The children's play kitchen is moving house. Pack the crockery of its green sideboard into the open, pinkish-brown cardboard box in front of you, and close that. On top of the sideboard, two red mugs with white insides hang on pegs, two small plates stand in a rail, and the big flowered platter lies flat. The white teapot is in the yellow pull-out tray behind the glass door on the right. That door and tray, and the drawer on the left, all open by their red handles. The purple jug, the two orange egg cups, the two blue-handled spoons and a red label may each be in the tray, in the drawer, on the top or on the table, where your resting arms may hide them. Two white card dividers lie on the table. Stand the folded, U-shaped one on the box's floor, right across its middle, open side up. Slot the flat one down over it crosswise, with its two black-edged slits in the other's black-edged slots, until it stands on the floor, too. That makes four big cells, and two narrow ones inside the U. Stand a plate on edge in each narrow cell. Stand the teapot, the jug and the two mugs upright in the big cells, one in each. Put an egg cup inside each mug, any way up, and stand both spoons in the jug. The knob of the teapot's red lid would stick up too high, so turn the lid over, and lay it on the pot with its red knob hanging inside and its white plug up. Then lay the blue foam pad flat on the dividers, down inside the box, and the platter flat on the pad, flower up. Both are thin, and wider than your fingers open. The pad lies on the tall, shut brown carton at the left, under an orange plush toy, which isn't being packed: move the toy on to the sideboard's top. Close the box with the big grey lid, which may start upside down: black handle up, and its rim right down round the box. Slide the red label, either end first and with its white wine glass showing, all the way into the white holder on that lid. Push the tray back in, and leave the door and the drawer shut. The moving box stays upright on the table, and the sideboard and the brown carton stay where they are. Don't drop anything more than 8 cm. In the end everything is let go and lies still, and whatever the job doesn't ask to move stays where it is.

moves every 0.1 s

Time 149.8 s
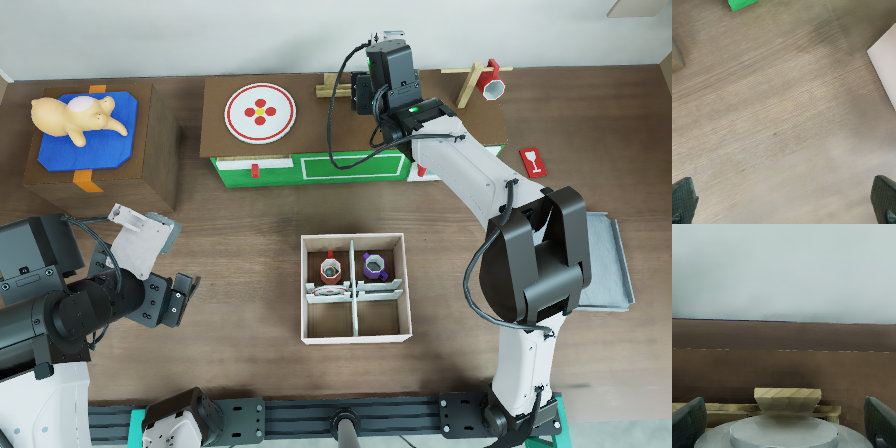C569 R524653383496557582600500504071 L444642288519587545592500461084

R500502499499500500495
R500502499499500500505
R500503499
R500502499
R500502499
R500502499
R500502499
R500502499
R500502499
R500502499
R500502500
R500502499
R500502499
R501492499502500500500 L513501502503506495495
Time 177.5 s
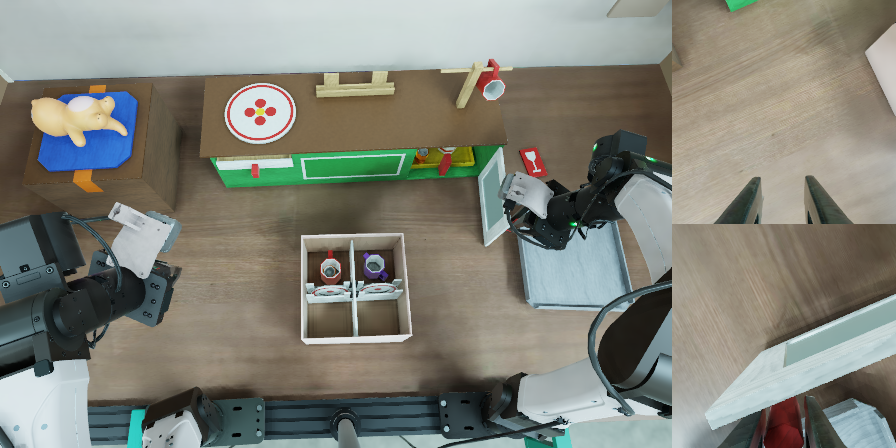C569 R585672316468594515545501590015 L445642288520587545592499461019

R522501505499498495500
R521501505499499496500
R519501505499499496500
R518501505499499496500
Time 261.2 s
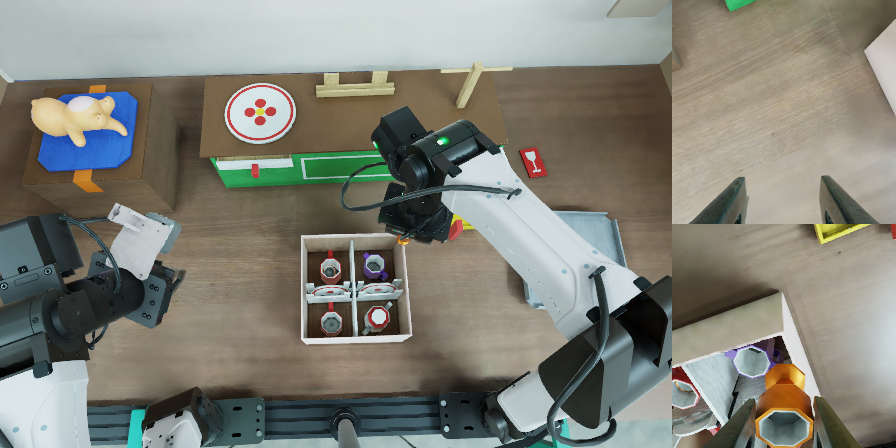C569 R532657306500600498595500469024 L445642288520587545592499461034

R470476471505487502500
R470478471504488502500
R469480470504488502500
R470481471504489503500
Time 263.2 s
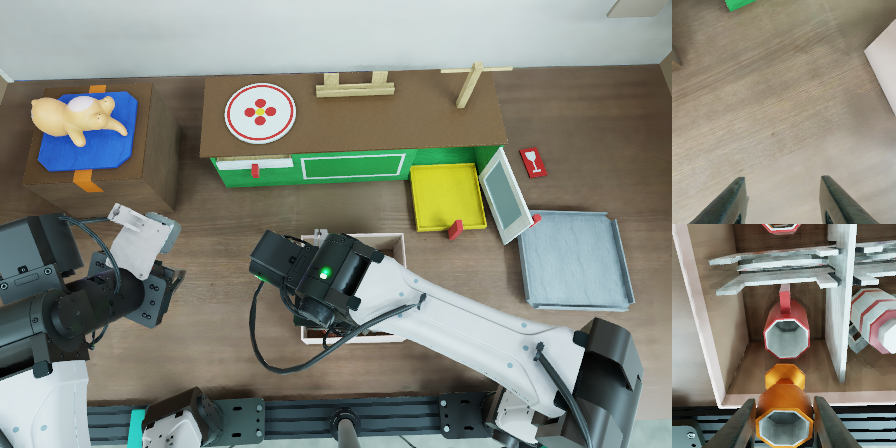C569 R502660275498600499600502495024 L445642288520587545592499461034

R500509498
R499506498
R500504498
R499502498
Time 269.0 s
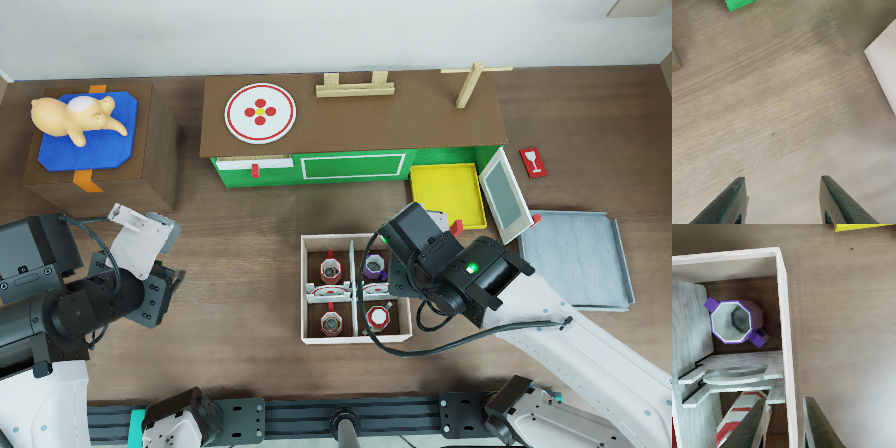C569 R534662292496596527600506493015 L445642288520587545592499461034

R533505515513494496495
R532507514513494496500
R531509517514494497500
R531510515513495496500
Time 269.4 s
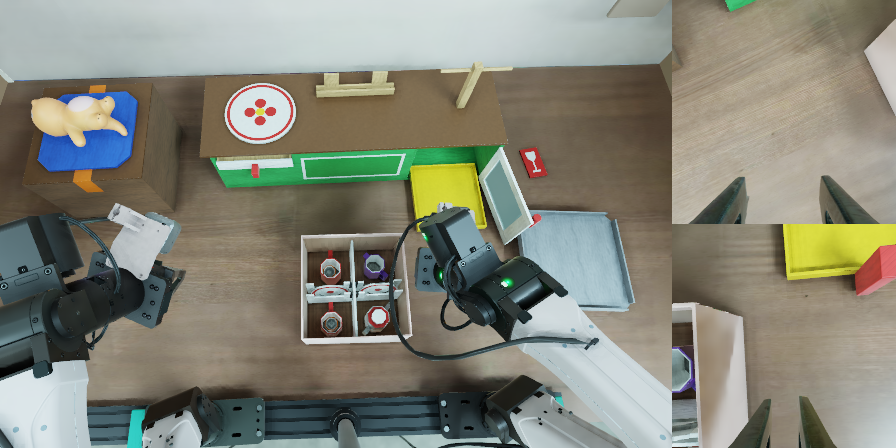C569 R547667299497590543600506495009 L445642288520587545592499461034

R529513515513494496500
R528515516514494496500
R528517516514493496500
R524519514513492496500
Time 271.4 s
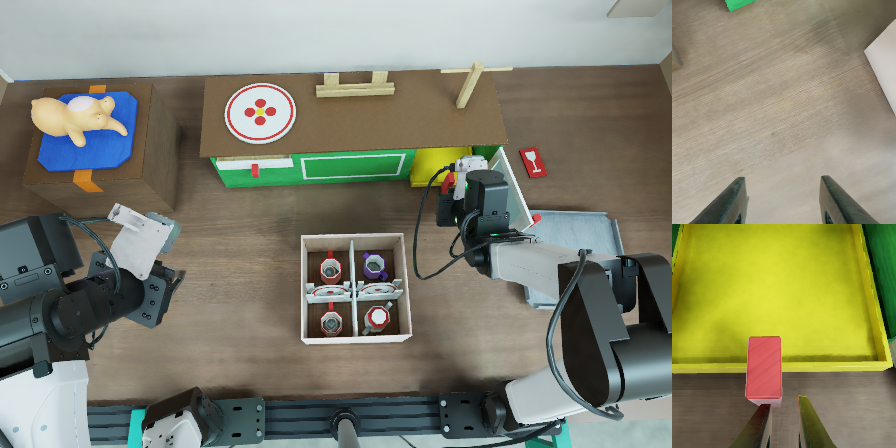C569 R564686341501569573600498501009 L445642288520587545592499461034

R493489526503497502500
R493489526503497502500
R493489523503497502500
R493489521503497502500
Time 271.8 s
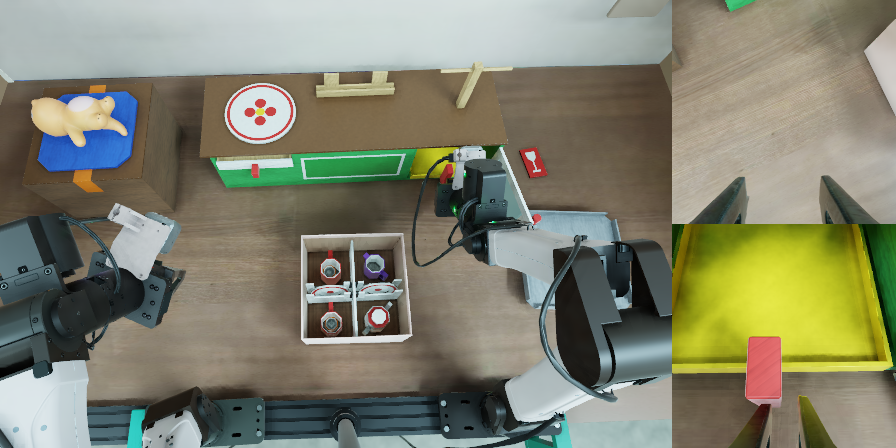C569 R563686346501569573600498501009 L445642288520587545592499461034

R493489520503497502500
R493489520503497501500
R493489519503497501500
R493489519503497502500
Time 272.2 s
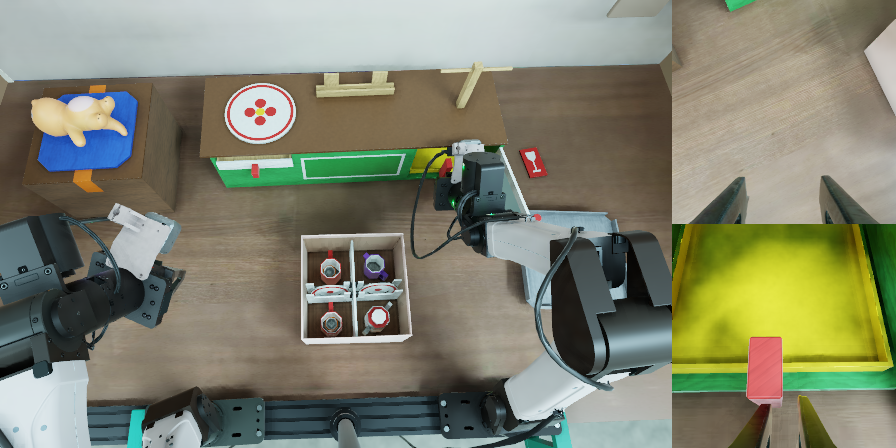C569 R563686349501569573600498501009 L445642288520587545592499461034

R494489515503497502500
R494489513503497502500
R494490511503497501500
R494490511503497501500
R494490511503497501500
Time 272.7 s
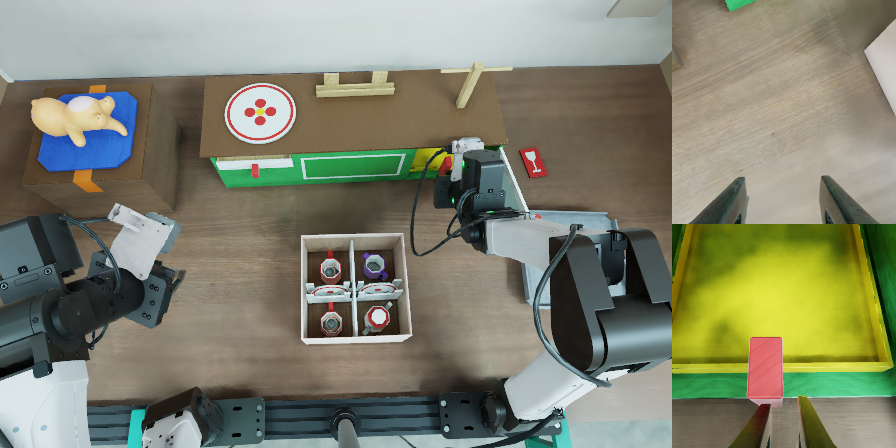C569 R563685350500568573600498501009 L445642288520587545592499461034

R494490511503497502500
R495491509502497502500
R496494505
R497496504
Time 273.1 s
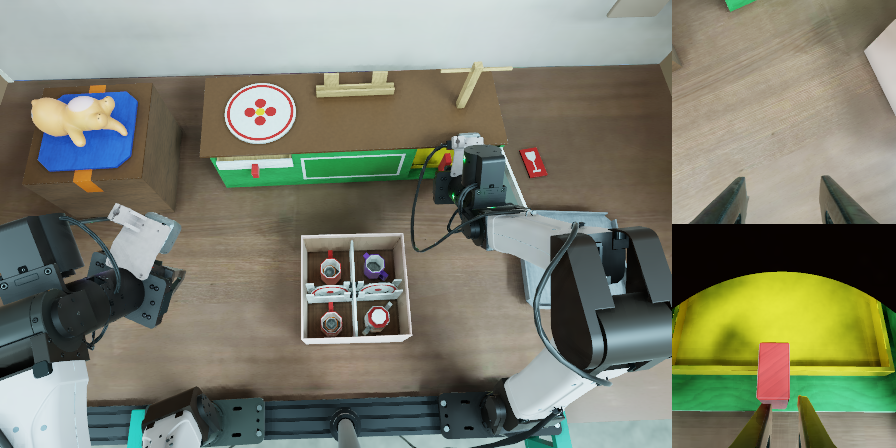C569 R562684352499568573600499503009 L445642288520587545592499461034

R497496503
R498496503
R498496503
R498496503
R498496503
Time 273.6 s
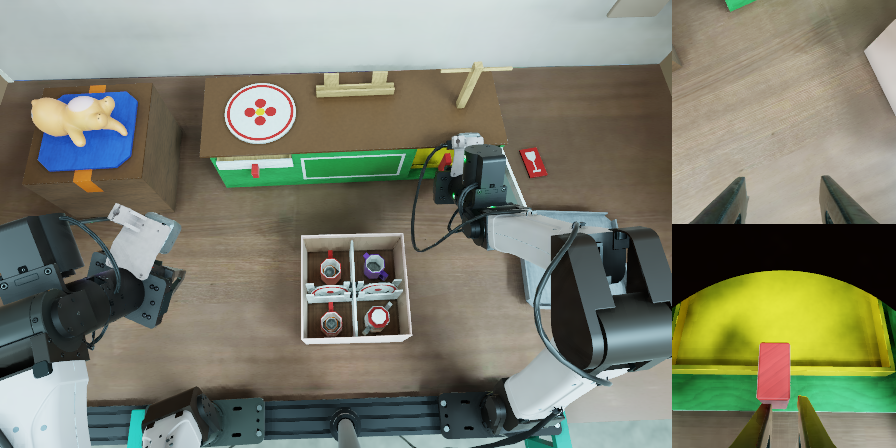C569 R562684352498568573600499503009 L445642288520587545592499461034

R498496503
R498496503
R498496503
R498496503
R498496503
R497489490
R497482476
R498481474
R506470468499498499500
R511467463495496498500
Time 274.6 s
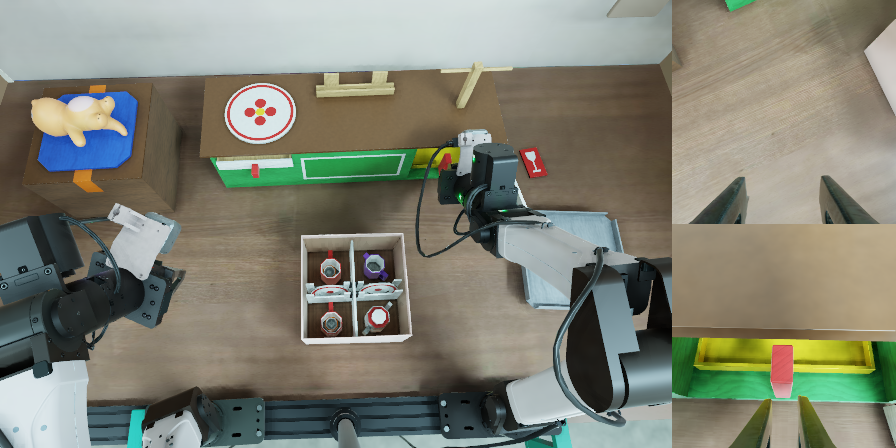C569 R562674347496567574600500506009 L445642288520587545592499461034

R519459463495493498500
R527454468498492498500
R535459473499490497500
R539462476499488497500
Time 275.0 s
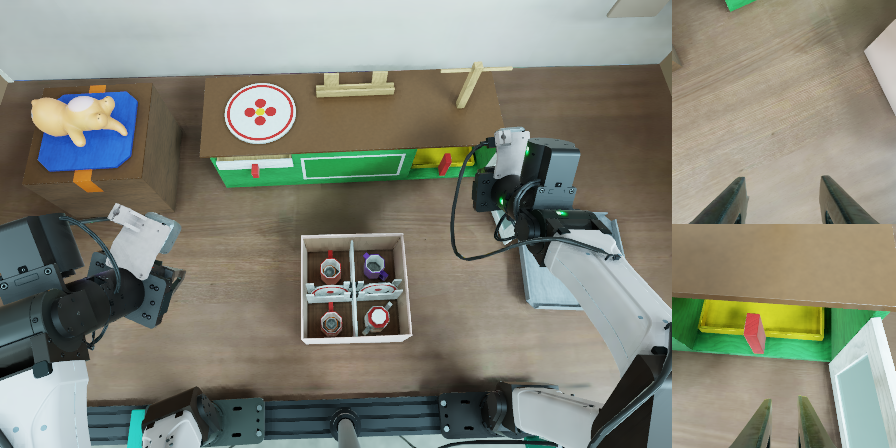C569 R573660337492572569599501511009 L445642288520587545592499461034

R539476479499487497500
R536486482500486497500
R529494482499486498500
R528504483498486498500
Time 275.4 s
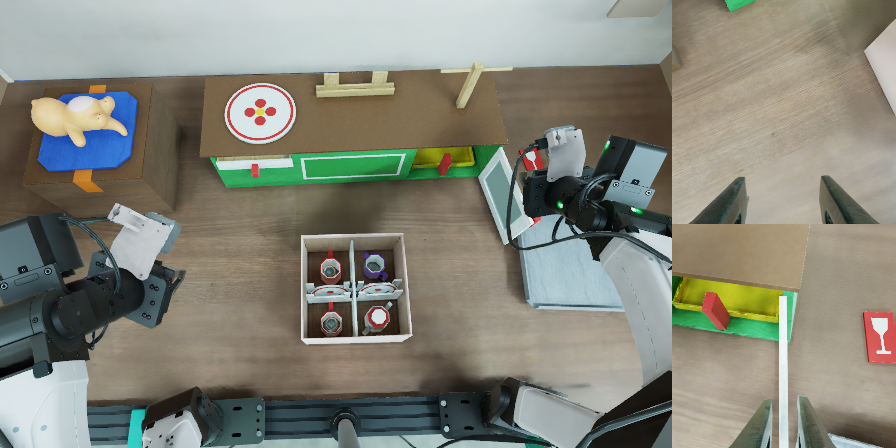C569 R587654333487573567598500519009 L445642288520587545592499461034

R529512486498486498500
R517517489497489498500
R512525489496489499500
R511529489496489499500
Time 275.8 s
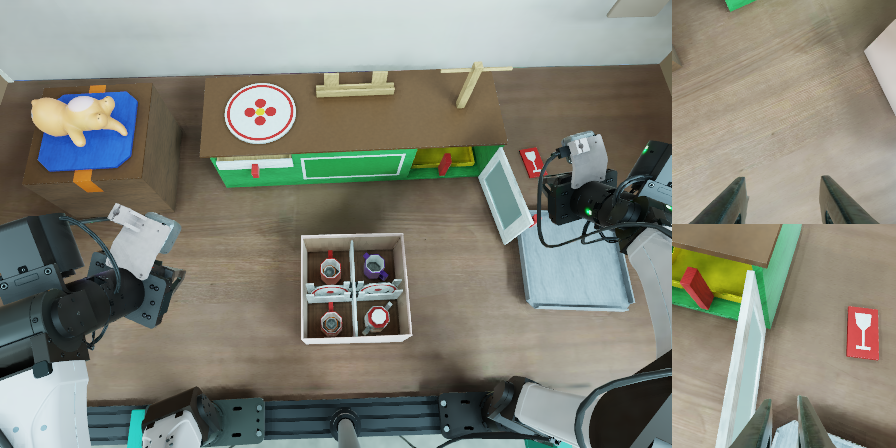C569 R595656331482573566596498528009 L445642288520587545592499461034

R511533489495491499500
R505533490495492500500
R500528491496493500500
R499527491497495500500
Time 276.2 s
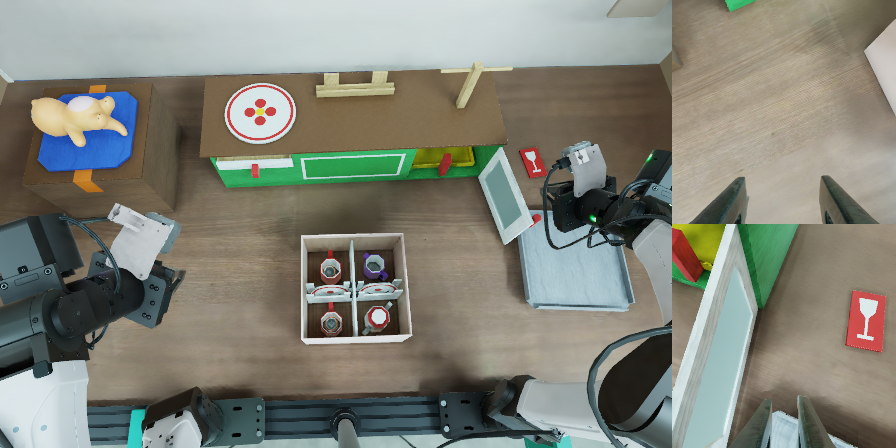C569 R599664331478575563593497536009 L445642288520587545592499461034

R498522490497497500500
R496520488495498502500
R494520486494499503500
R494519486494500503500
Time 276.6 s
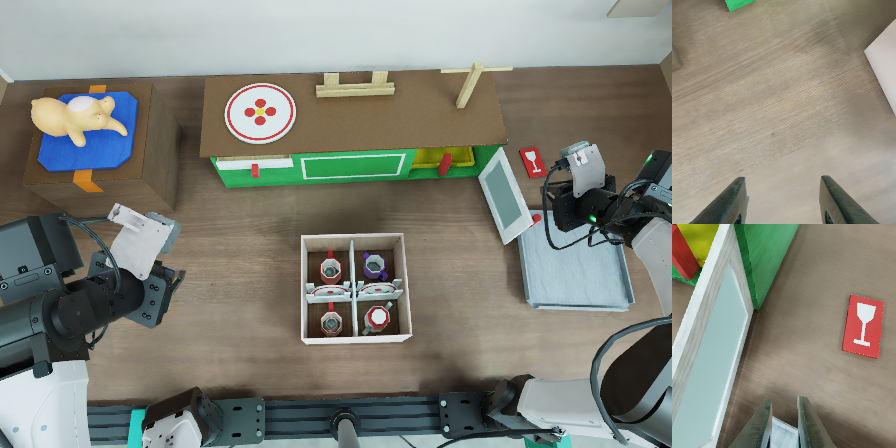C569 R600665332477574563592495538009 L445642288520587545592499461034

R480517483494501502500
R465517479494502503500
R467511482496502502500
R466502486498505500500
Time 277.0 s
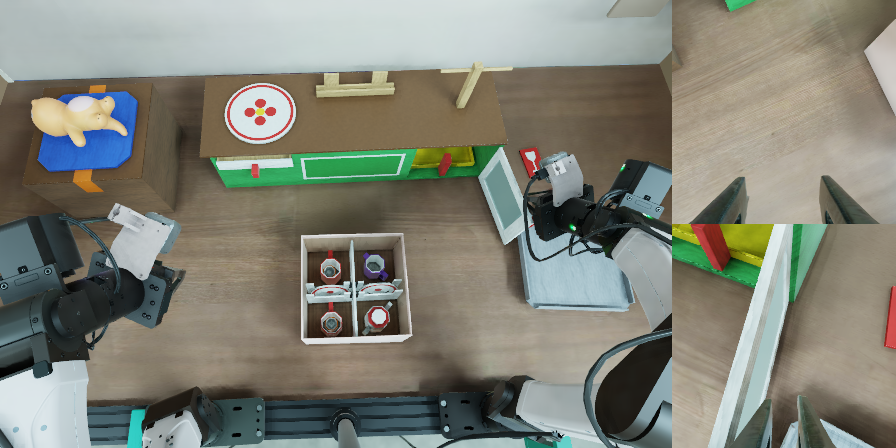C569 R592669328475576560592499540009 L445642288520587545592499461034

R465503487498508500500
R468506485496509501500
R468507489495511501500
R467507493496514501500
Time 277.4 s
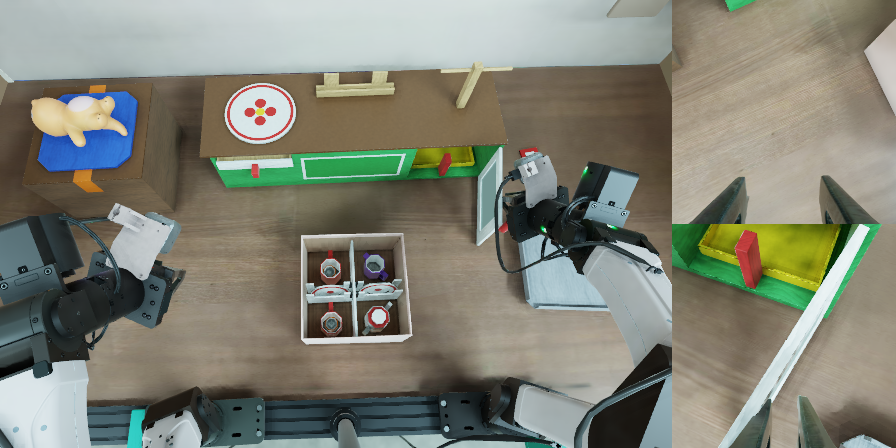C569 R581668328477575562593498537009 L445642288520587545592499461034

R472508493496513501500
R474508497496515501500
R474508502496516500500
R478507502496514500500
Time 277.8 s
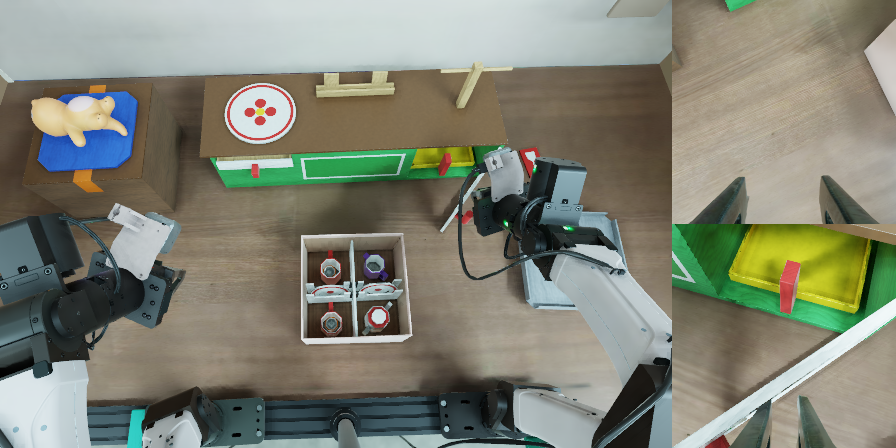C569 R567668330481575564595499530009 L445642288520587545592499461034

R482508507496515500500
R482508517497516500500
R485505517498514499500
R488501522499515499500
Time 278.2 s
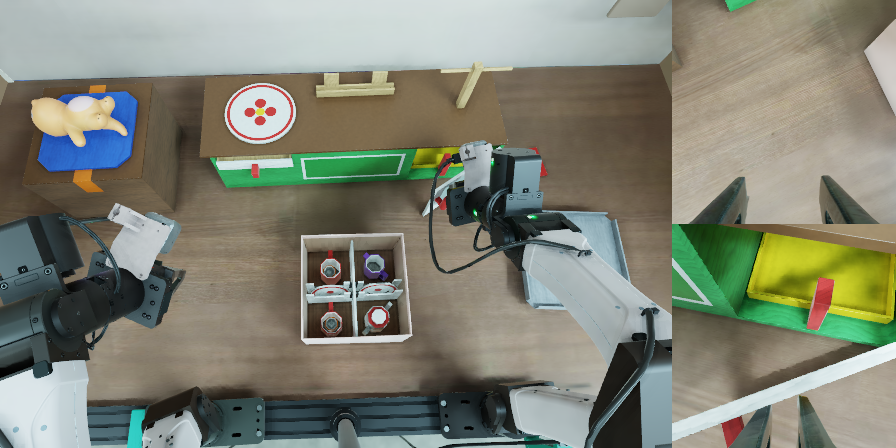C569 R559670335485576563598501522009 L445642288520587545592499461034

R492499524500515499500
R491500525500513499500
R497500515500511498500
R499500513500510498500
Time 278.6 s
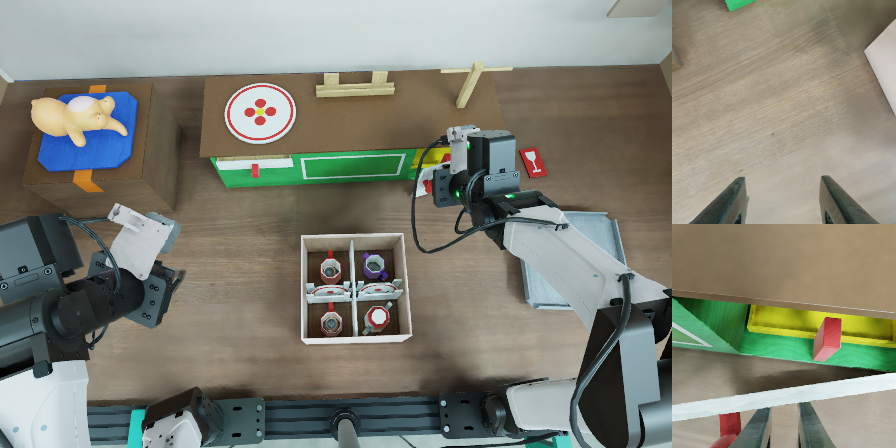C569 R555669343490576564599501514009 L445642288520587545592499461034

R501500513500509498500
R500501513500508498500
R501502510500507498500
R501502508499506498500
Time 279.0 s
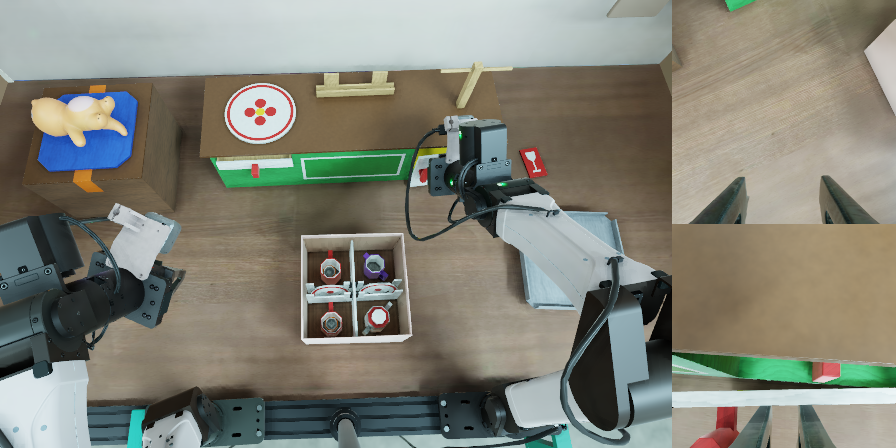C569 R554669347493576565600501509009 L445642288520587545592499461034

R501502507499505498500
R500502507499505498500
R500503506499505498500
R500503505499505498500
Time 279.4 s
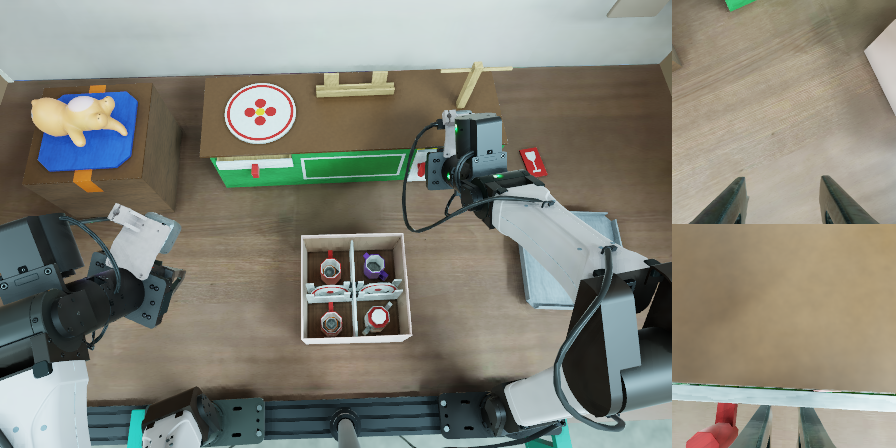C569 R554669349494577564600501507009 L445642288520587545592499461034

R501501504500504498500
R501499503501504498500
R502497503501503498500
R502497502501503498500
R501497502502503498500
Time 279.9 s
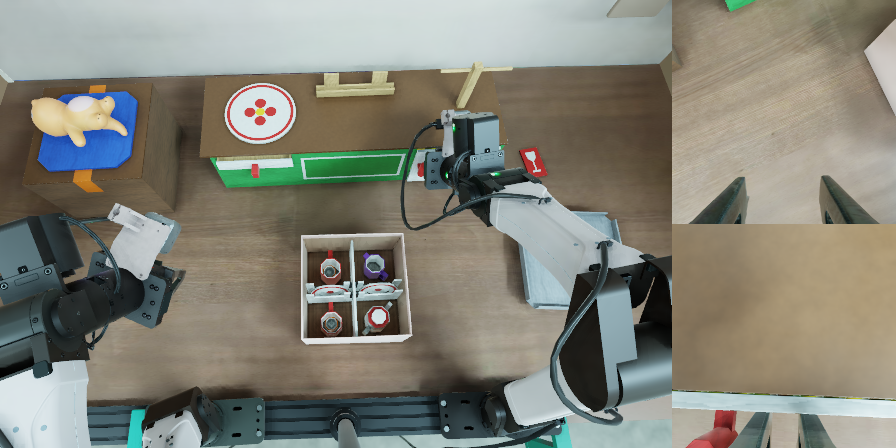C569 R554670350495577563600501507009 L445642288520587545592499461034

R501497502502503498500
R502498502501503498500
R502498502
R501498502
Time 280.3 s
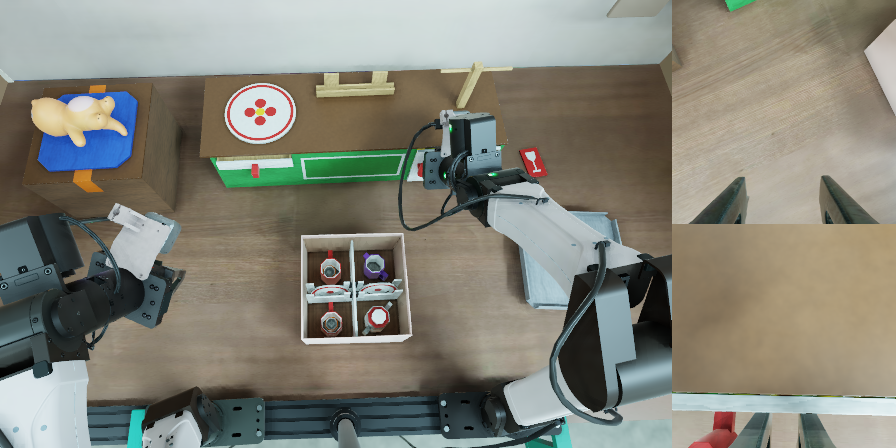C569 R554670350497577564600500505009 L445642288520587545592499461034

R501498502
R501497502
R501498502
R501498502
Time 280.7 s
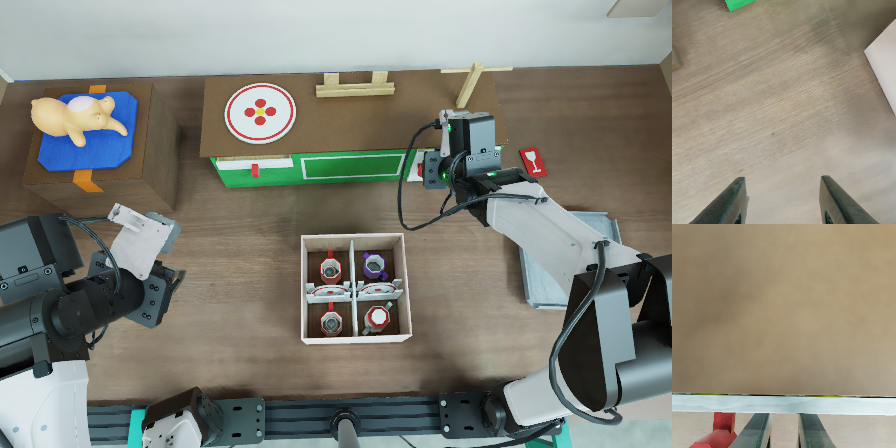C569 R554670350498577563600500504009 L445642288520587545592499461034

R502494487 L506505512500497500500
R503491473 L511511524501494500500
R504490469 L511514522499492499500
R506489459 L511519521496489499500
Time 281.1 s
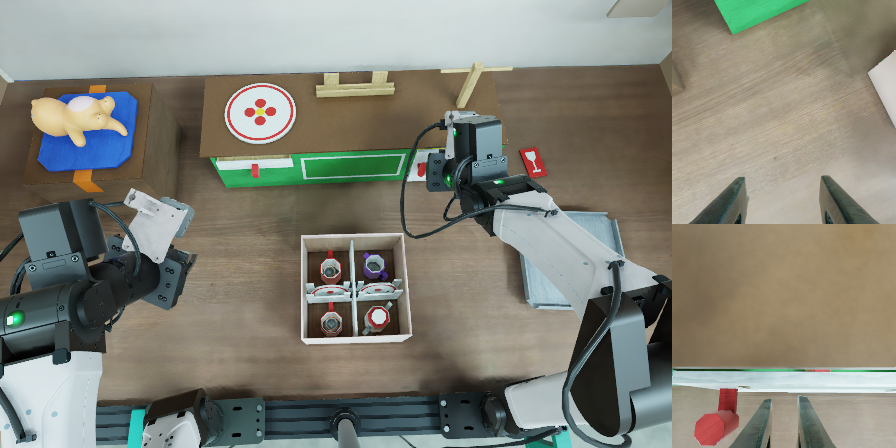C569 R555665347499574567600499503009 L448643295519585549592501462034

R508495452497499500500 L511519526497488499500
R510498447495498500500 L512521530497487499500
R511494449495495500500 L510522529496486499500
R512493450493491499500 L510521528497486500500
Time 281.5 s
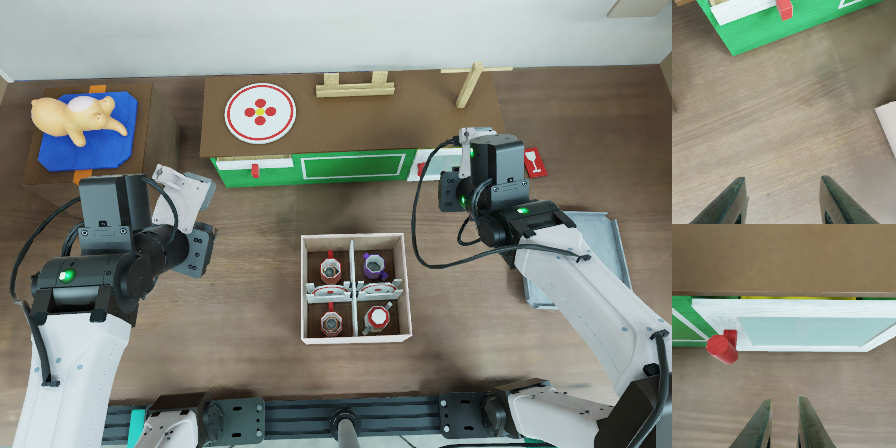C569 R558659334499575566600498503009 L454648306517585551595500468034

R512493450492488499500 L510520528498486500500
R508499461494488500500 L506516519498488500500
R506499462494486501500 L506516520498488500500
R506500457491484500500 L508516525499489501500
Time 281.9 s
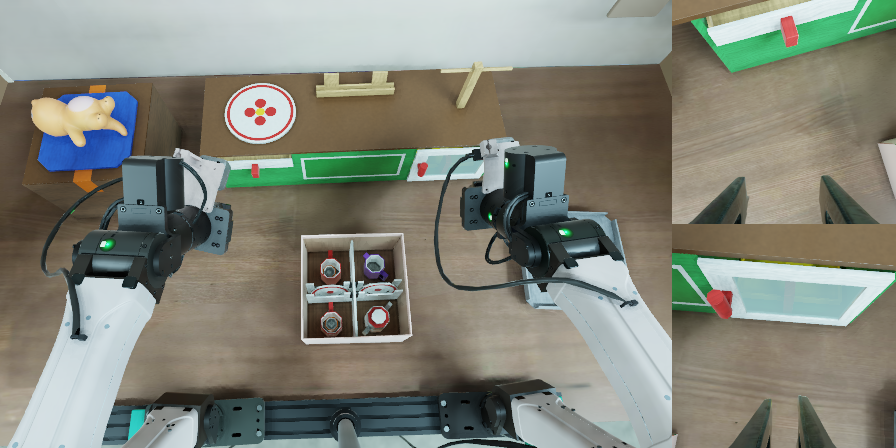C569 R563653323496578562599496511009 L458652315513584552597499477034

R508496453491482500500 L511518530499489501500
R502494465495484501500 L506512523500490501500
R501488469497483502500 L506507525502490501500
R502485466496482502500 L508504531504489501500
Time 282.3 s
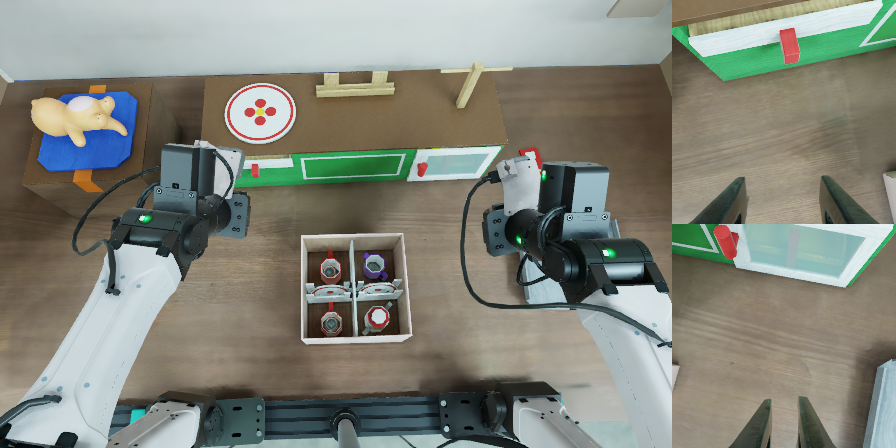C569 R567650312491584554598496521009 L461659322509585551599499484034

R505481461496481501500 L511508536503489501500
R500484471499483502500 L507506528502490501500
R499484472499482502500 L505509529503488501500
R499487469497481502500 L504510532505487500500
